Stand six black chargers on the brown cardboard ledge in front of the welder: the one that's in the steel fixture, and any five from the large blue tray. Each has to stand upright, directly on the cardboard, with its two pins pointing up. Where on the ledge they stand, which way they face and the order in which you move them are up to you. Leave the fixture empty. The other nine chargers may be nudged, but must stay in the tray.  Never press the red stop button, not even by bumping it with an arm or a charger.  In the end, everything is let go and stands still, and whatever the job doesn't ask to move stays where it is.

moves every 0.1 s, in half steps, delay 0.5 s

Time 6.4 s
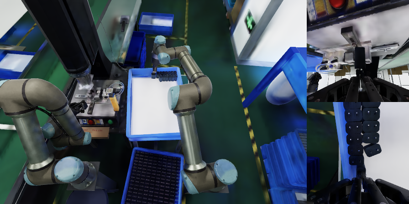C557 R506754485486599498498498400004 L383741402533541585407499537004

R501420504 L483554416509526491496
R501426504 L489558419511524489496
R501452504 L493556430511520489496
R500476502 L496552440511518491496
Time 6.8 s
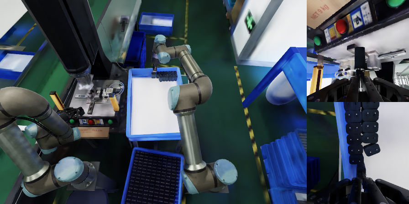C557 R506750485487599497498497400003 L380746392554546571420500560004

R500496500 L496550456507514493496
R500496500 L497552464505510495496
R500494500 L497554478501506496496
R500494500 L498556486
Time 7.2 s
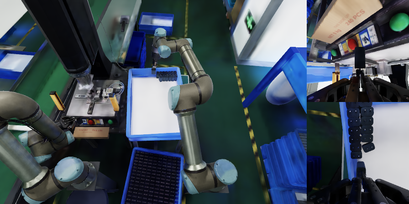C557 R506738486487599497498497400003 L378756377567538564431500572004

R500496500 L497544496
L500532498
L500514500
L500508500
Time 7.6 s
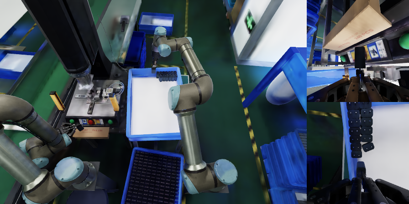C557 R506738486487599497498497400003 L377765370573533560436500577004

hold
hold
hold
L500504500
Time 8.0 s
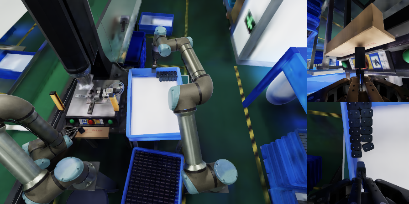C557 R506737486487599497498497400003 L377771369573533560437500577004

L500506500
L500506500
L500506500
L500504500
L500504500
L500504500
L500500500
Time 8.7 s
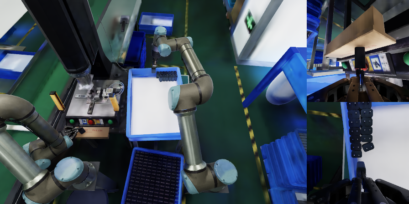C557 R506737486487599497498497400003 L377772369573533560437501577004

hold
L500498500
hold
hold
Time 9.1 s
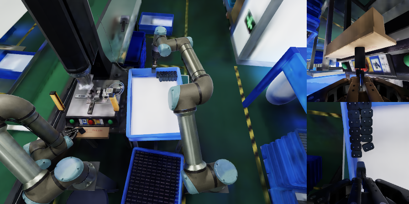C557 R506737486487599497498497400003 L377773369573532560437500577004

hold
hold
R493488481 L500498500500500500516
R485476462 L500496500500500500516
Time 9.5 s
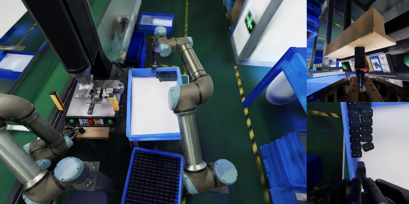C557 R506737486487599497498497400003 L377773369573532560436500577003

R469454421 L500496500500500500516
R456440395 L500496500500500500505
R446438368500506500497 L500474500
R444442362500510500497 L500452500
R443458360500534498497 L490420497497498504500
R444466362500556498497 L479406495493496509500
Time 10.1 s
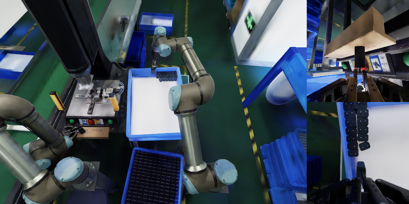C557 R504734480487599497498497400003 L377772369573532560436500577019

R444480362500570498497 L456398490484492518500
R443486360500570500497 L444402487477488525500
R446494362502566498497 L428394487472484532500
R446496362502566498497 L422384488470484534500
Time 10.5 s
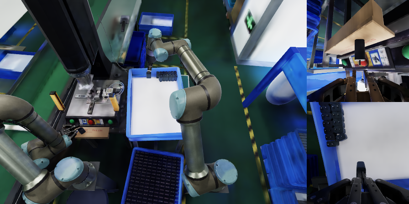C557 R495723455487599498491497400003 L377765369573533560436501577019

R446494366502564498497 L425380496466478531500
R446494366500566500497 L432386503463474527500
R449496370500564500497 L443394514459464524513
R449496370500564498497 L448398517454460522513
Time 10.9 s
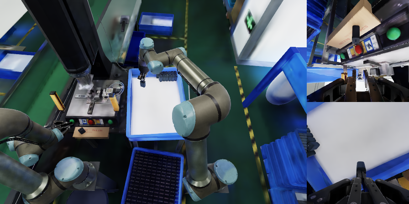C557 R485720430488599504448497414003 L368747367563551559431501573019

R445498376500562498497 L454400520452454518521
R444500380500562498497 L455398524454454518509
R436508393500562498497 L457398526454454518517
R429512402502562498497 L457396528454454520509
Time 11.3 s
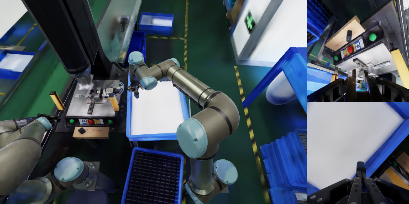C557 R475719406492599509418498442003 L355726367543573553420503560019

R404524418502546498497 L459400526456456518516
R387536424500528500497 L459404526456458518508
R364550447500510500497 L468428520467468512510
R356558462 L478446515475476509500
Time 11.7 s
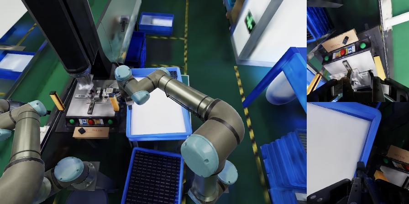C557 R465719384497599511402499478003 L347708371520591537406507533040

R347564484 L491478507488490504500
R347566490 L497490504494496503500
R346568496
R348568494
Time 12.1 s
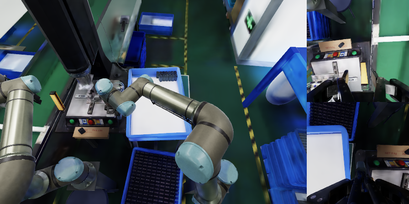C557 R446724371500599512400500500003 L340690375502599513400502506056

R354578495
R360588494
R392602494
R419608495
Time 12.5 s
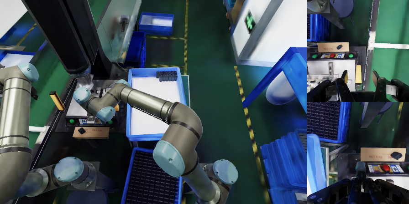C557 R418735369500599512400500501003 L338687376500600508400500501059

R459614495
R473614497
R492586497
R496560497
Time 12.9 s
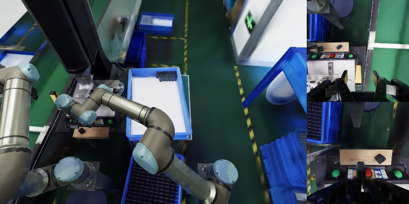C557 R393749368500599513400500501003 L338687376500600508400500501059

R499536496
R499534496
R502522498
R502514498
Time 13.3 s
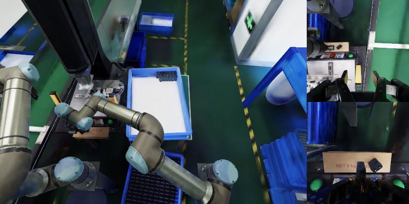C557 R387768368500599512400500501003 L338687376500600508400500501059

R502508498
R500504498
R500504498
R500504498
